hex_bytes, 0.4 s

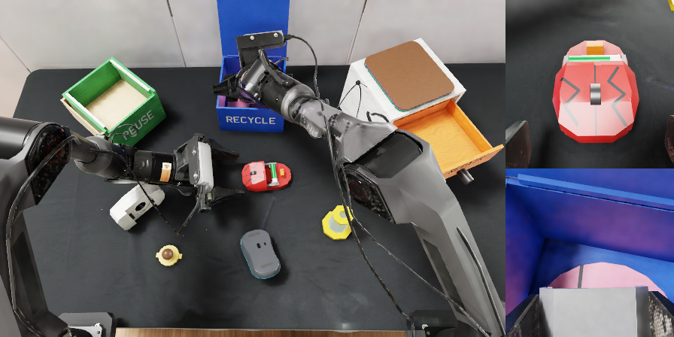R -31 657 532, -14 79 60, 98 3 18, 60. L -59 681 324, 88 47 12, 13 0 -99, 78. Camera 718, -3 90 44, 100 3 0

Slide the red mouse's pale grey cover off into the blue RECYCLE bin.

80080080080780D80445E8157AD7908797B983638C
